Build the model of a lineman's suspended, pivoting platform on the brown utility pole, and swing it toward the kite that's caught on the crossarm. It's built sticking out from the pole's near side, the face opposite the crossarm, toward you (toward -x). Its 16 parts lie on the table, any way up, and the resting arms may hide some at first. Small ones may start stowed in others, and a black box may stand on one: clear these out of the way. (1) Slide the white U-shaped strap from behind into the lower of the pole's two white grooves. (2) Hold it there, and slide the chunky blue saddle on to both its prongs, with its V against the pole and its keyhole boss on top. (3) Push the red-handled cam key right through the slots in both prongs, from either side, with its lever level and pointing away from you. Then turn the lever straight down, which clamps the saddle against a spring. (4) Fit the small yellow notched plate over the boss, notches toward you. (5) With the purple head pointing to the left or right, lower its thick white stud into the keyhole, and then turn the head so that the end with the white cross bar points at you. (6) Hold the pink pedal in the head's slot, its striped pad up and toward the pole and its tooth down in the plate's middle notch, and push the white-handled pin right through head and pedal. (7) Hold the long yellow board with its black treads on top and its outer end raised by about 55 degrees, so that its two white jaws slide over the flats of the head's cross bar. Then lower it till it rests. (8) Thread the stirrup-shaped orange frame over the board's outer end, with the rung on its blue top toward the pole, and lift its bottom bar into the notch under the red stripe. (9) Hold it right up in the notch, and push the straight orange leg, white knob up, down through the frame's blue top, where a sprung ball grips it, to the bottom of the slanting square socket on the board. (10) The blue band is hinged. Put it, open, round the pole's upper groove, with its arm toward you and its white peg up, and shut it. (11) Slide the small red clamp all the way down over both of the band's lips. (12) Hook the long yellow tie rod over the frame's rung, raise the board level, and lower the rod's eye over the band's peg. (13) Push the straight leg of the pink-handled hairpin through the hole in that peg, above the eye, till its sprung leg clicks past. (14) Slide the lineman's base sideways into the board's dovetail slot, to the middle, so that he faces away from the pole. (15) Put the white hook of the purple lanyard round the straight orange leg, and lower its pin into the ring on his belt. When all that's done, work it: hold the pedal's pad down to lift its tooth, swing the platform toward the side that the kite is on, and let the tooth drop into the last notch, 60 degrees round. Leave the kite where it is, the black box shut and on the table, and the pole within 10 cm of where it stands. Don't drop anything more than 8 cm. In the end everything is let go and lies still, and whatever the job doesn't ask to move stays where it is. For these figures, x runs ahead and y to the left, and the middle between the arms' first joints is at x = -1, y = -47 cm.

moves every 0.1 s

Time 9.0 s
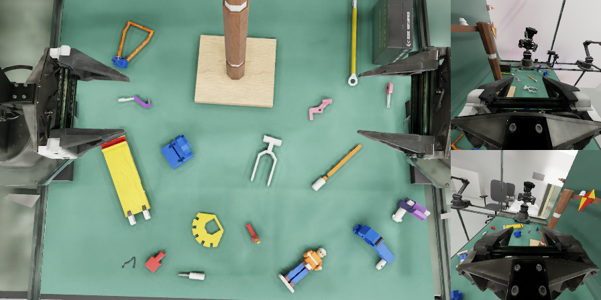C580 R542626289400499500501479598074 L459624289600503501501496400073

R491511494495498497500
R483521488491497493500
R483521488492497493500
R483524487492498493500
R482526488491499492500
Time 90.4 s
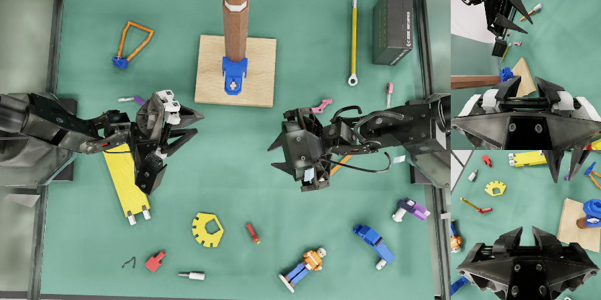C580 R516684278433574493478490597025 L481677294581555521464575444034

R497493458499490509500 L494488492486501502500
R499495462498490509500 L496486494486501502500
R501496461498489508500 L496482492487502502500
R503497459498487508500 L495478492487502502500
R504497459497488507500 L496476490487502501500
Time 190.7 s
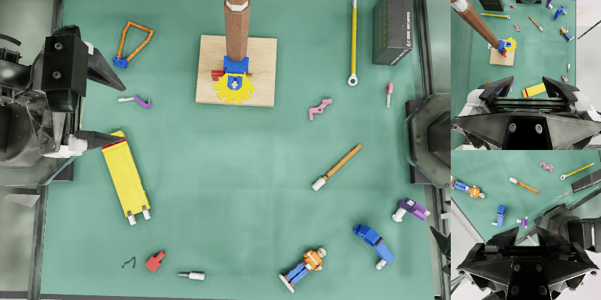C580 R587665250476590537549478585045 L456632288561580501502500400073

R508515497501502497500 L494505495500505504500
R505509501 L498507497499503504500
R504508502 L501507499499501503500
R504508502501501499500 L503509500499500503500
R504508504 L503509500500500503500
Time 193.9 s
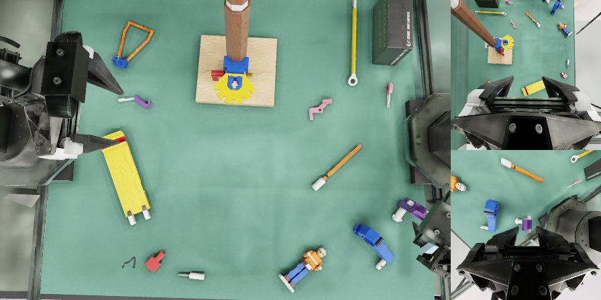C580 R589684252481590539553476582045 L455633287558581499498500400073

R497509504
R497508504
R498505504501501500492
R499503502501501500492
R500503501500501500495
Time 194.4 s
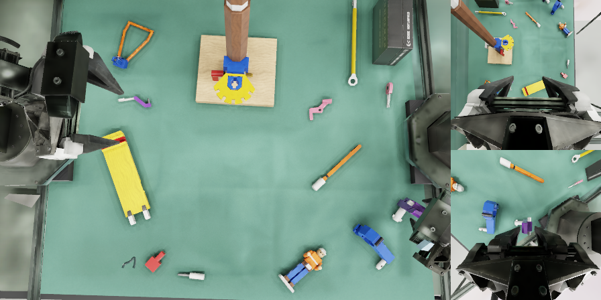C580 R588685253481590539553476582038 L455633287558581499498500400073

R500502501
R499502502
R500502502
R499501501
hold
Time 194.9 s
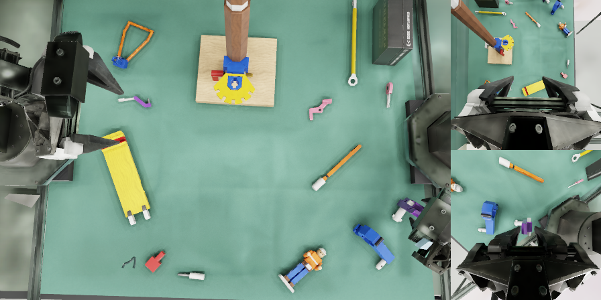C580 R588686253481590539553476581038 L455633287558581499498500400073

hold
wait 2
R500500499500500500473
R500500499500500500473
R500500500500500500485
R500500500500500500488
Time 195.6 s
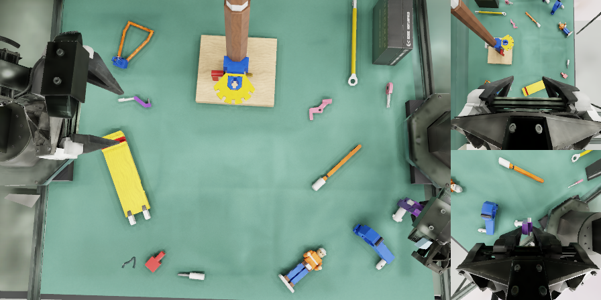C580 R588686253481590539553476581024 L455633287558581499498500400073

R500500500500500500487
R500500500500500500487
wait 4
R500489499 L508509509503501502500
R501477499 L515519518506503503500
R501478498 L514517516505502502500
R506474491496500498490 L515519518505502502500
R513470485494501496490 L517522519506504503500
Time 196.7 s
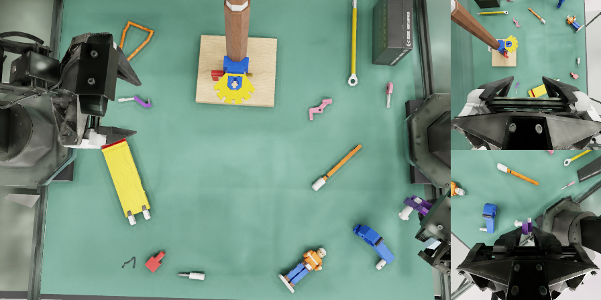C580 R589679253483590540555475580024 L461640293556583503493508401073

R515468484493501496490 L518523522507503503500
R517467481490500494490 L518524522507503503500
R520466478488499492490 L518524522507504503500
R520466477487498492490 L518523522507503503500
R505472476486495496490 L520523524508503502500
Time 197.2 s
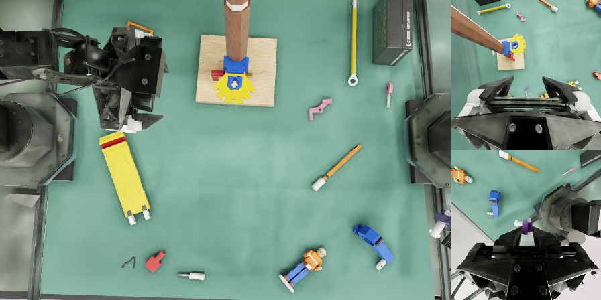C580 R596666247492596528553480582024 L469651302550586509487517402073

R491477475484493499490 L521523524508504502500
R484482477485494501490 L520517523507504501500
R473485480486494505490 L520514521507503501500
R466487480486493508490 L521511520507503500500
R464488482487492509490 L519510518507503500500
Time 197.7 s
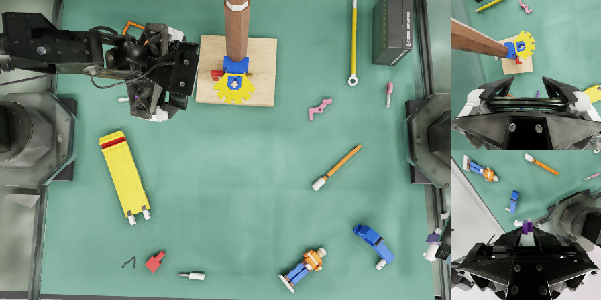C580 R587662239487599509544498590024 L477663311546588514480526406073

R461488485488492511490 L517507516506503499500
R459487487489492512490 L515505515505502499500
R459488489490492513490 L514503514505502499500
R457487491492492514490 L510498509503501499500
R456486494494491515490 L507493506502500498500
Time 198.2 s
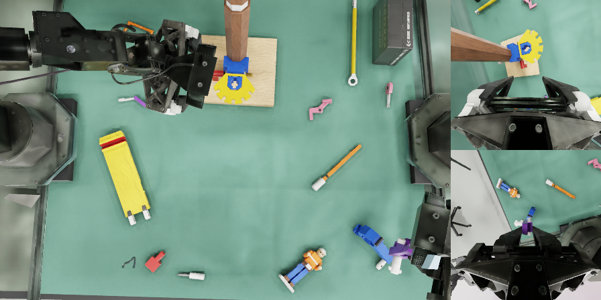C580 R570660236470595496532514593024 L481668316545588518476531408073

R458486495495491514490 L505492503
R458486497496491514490 L504492502
R457485499497491515490 L504491502501500497500
R461485500497491515490 L504491501501500497500
R460484502499491515490 L503492501
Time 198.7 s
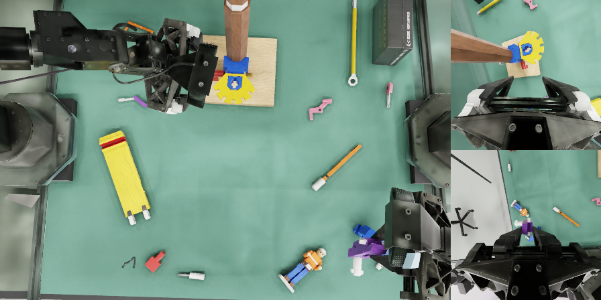C580 R552656237453588488517522596024 L482667316545587519476532408073

R460484504500490516490 L503493501
R466486505500492514490 L502494501
R466486506502491515490 L500496500
R465486509504490516490
R471488508503492513490
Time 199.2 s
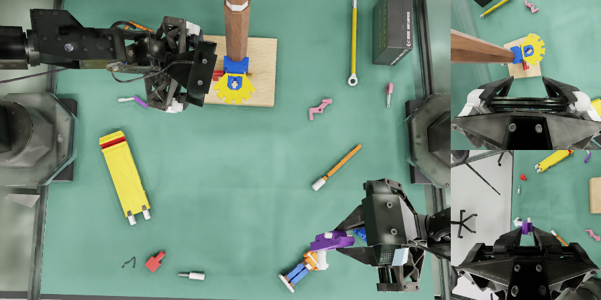C580 R537651241438577484500520598024 L482665317547586519477533408073

R470487511504492514490
R468485512506490516490
R475488509505492512490
R475486511506492513490
R473484513508490515490
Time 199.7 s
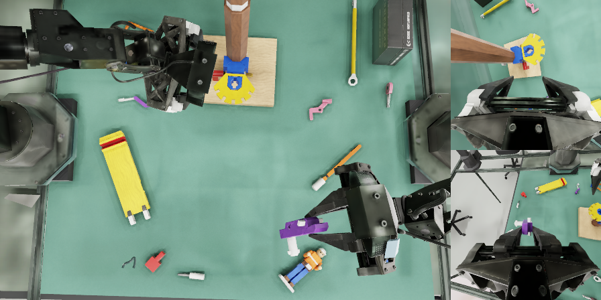C580 R525647247426565483485509598024 L482665317547586519477533408073

R470482518510489517490
R471482520511489517490
R474483519512489517490
R475483518512489517490
R481484516512488516490
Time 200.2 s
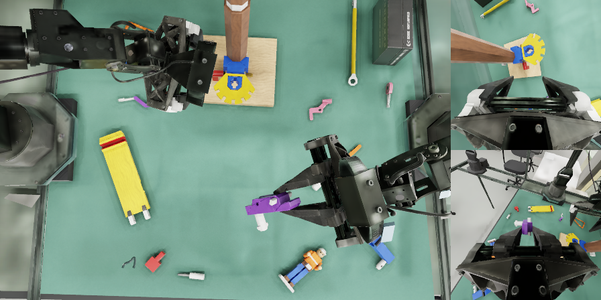C580 R513642257415550481469484594024 L482665317547586519477533408073

R485485516512488515490
R487485516512489515490
R487485517512490515490
R486486520514490514490
R485487522516490514490
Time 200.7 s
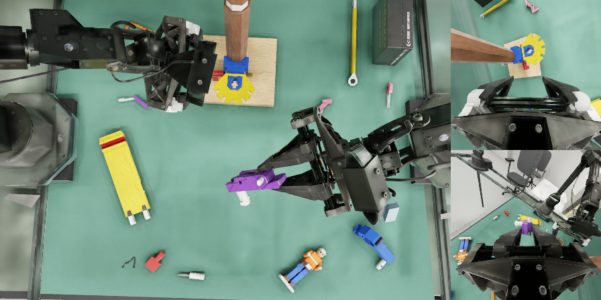C580 R507638266409536477462456581024 L482665317547586519477533408073

R488489521517489513490
R492490519516489513490
R495491517515489512490
R497493517515489512490
R500494517515489512490
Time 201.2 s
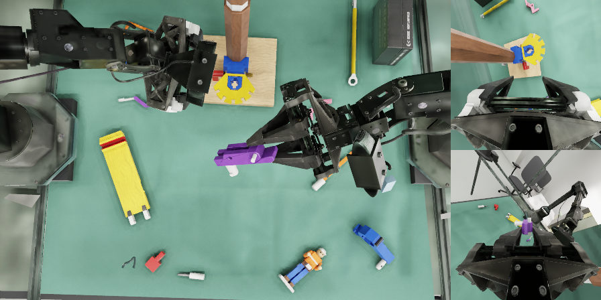C580 R504636275408527471461429559024 L482665317547586519477533408073

R502496518515489512490
R503495518515490512490
R504497518515490512490
R507499519514489512490
R509499519514489512490
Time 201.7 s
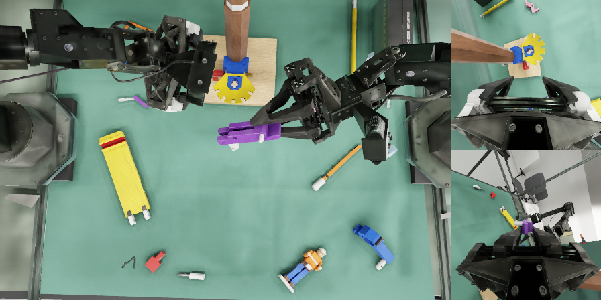C580 R506638284410520462467411530024 L482665317547586519477533408073

R512500520514489512490
R514502520514489513490
R515504522513490514490
R516506524512491515490
R511510528509496515490
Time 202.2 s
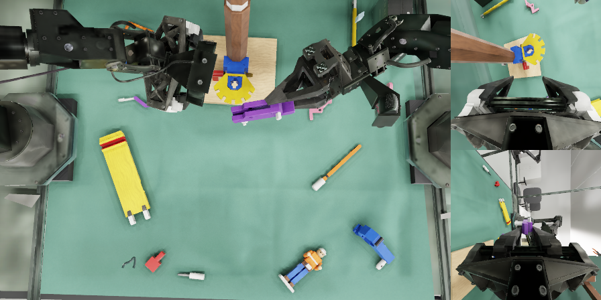C580 R512642295413514453483401502024 L482665317547586519477533408073

R506514531505500514490
R503513529503502512490
R498514527500505509490
R494514524498507507490
R493513519497508505490
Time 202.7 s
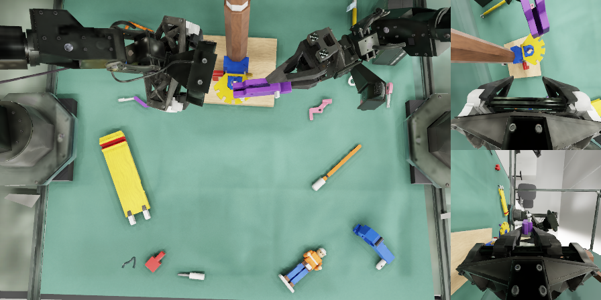C580 R512651307410506457495400497024 L482665317547586519477533408073

R493509516497507504490
R496503511497505504490
R497501510498505503490
R497500510499505503490
R497500508499504503490
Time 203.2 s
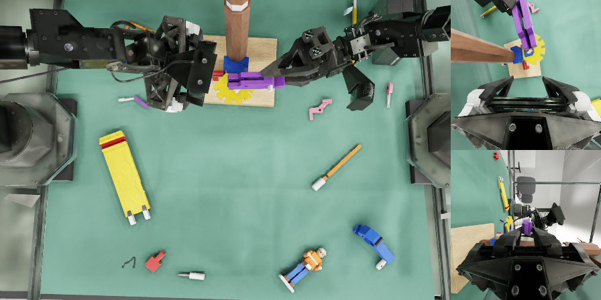C580 R510656311407504463497400498024 L482665317547586519477533408073

R498500508499504503490
R498499508499504503490
R498499507498504503490
R498500507498504502490
R498498505499503502490
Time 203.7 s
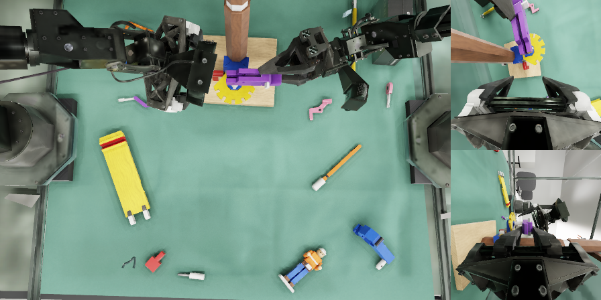C580 R509658313406503466497400499024 L482665317547586519477533408073

R499495504499502503490
R500494503499501503490
R500493502
R499493502
R499493501
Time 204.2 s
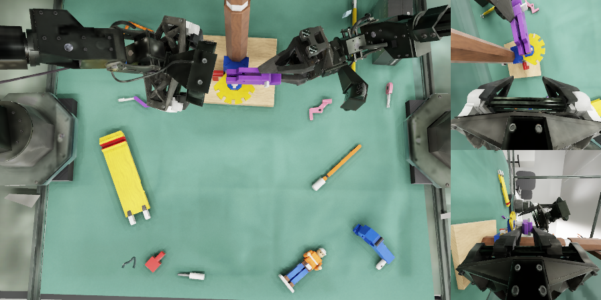C580 R509659314406502467498400500024 L482665317547586519477533408073

R499493501
R499495500
R499496500
R500496501
R500496499
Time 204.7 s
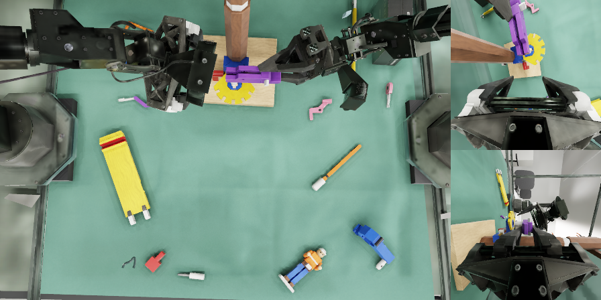C580 R509658314405501468499400500024 L482665317547586519477533408073

R500497500
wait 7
R500501500
hold
R500501500
R500502500
R500503500499501500490
R500502501
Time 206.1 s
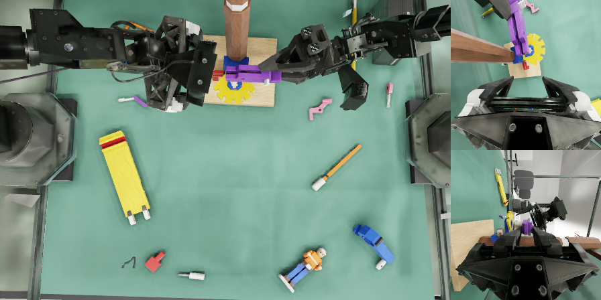C580 R509657315405500468500400500024 L482665317547586519477533408073

R501504501
R501505499
R501506499
R501507499499501500490
R502508499
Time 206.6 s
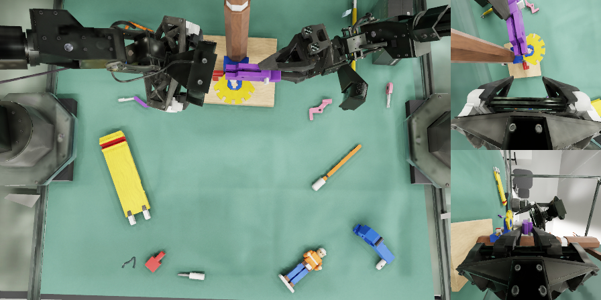C580 R509657315405498469502400499024 L482665317547586519477533408073

R502508499
R502507498
R502507498
R502507498
R501506498
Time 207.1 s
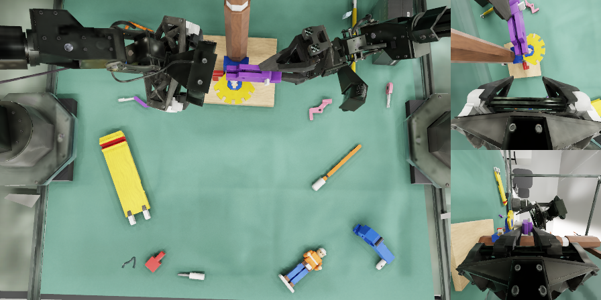C580 R509658315405498469502400500024 L482665317547586519477533408073

R501503499
R500502499
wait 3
R500501499
R500503498
R500504499
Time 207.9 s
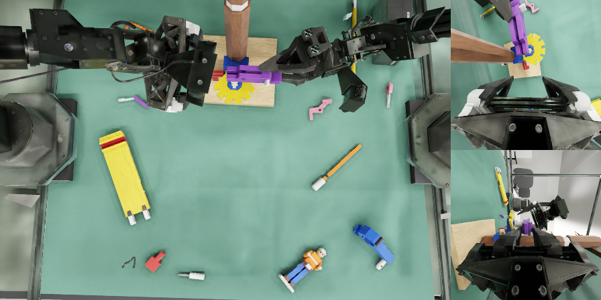C580 R509659315405499469501400500024 L482665317547586519477533408073

R500503498
R500504498
R500504498
R500504498
R500504499
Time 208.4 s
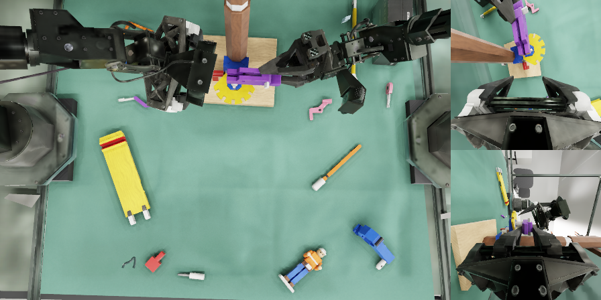C580 R509660314405499469501400500024 L482665317547586519477533408073

R500505499
R500505500
R500504499
R500504499
R500502499
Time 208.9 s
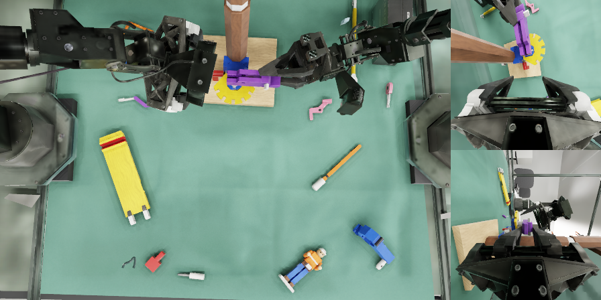C580 R509663314405499469501400500024 L482665317547586519477533408073

hold
hold
hold
R500503499
R500505500
R500506499
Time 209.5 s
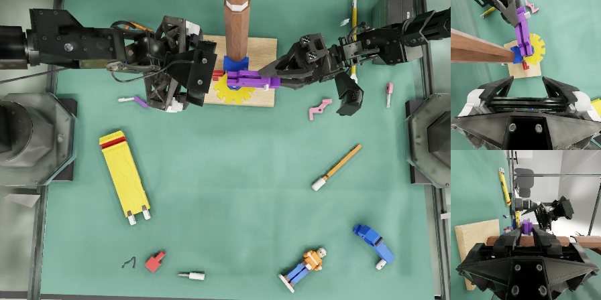C580 R509664314405499469501400500024 L482665317547586519477533408073

R500506500
R500506500
R500506500
R499507500
R499506500
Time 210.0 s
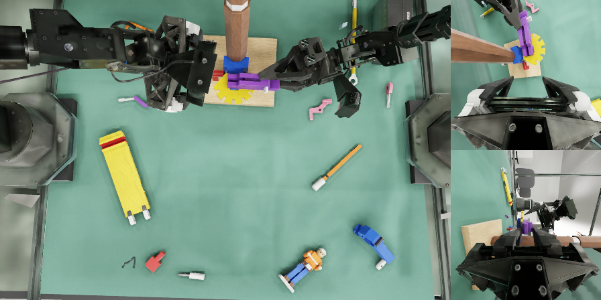C580 R510667314405499469501400500024 L482665317547586519477533408073

R500504499
R500503499
R499503500
R499502500
R499503500
R500502500
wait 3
R499501497500505500490
R499500496500511501490
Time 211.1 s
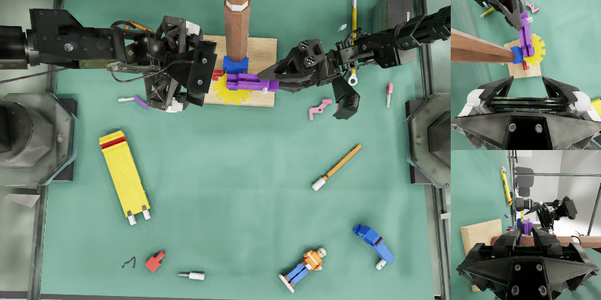C580 R509667314404498472502400500024 L482665317547586519477533408073

R499499493499516501490
R500498493499519501490
R500498492499520501490
R500499493499520501490
R499499492500520500490
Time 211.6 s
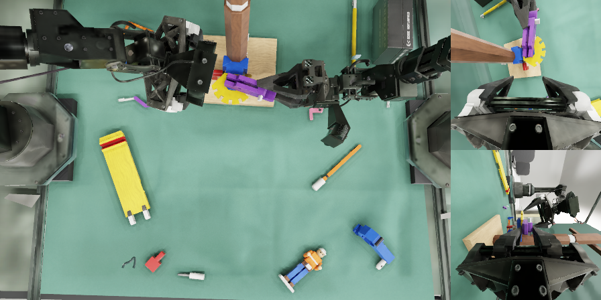C580 R508667311400496500504400499024 L482665317547586519477533408073

R499499491500519500490
R499499492499519500490
R499498492500519501490
R498499493500519500490
R497499493500519500490
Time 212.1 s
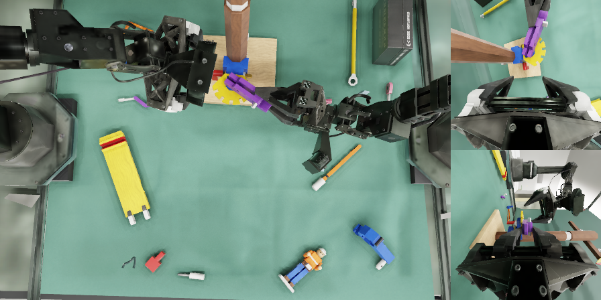C580 R507667308404497528503400498024 L482665317547586519477533408073

R497499494500519501490
R496498494500519501490
R495499494499519501490
R495498494499519501490
R495498495500520501490
